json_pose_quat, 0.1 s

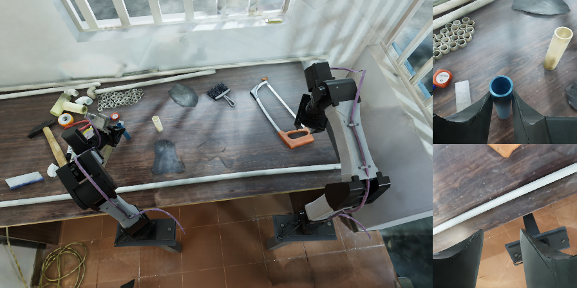R 275 -276 266, 31 -12 -94, -37 -93 0, 41. L 393 423 113, 86 -46 -21, -48 -88 -3, 21. Camera -147 20 984, 46 1 -89, -3 -100 -2
{"right": {"position": [0.275, -0.276, 0.266], "rotation": [0.032, 0.967, -0.188, 0.168], "gripper": 0.041}, "left": {"position": [0.393, 0.423, 0.113], "rotation": [0.142, 0.751, -0.201, 0.613], "gripper": 0.021}}

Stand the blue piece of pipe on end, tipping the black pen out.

{"right": {"position": [0.276, -0.276, 0.266], "gripper": 0.042}, "left": {"position": [0.391, 0.414, 0.100], "rotation": [0.160, 0.761, -0.187, 0.600], "gripper": 0.008}}
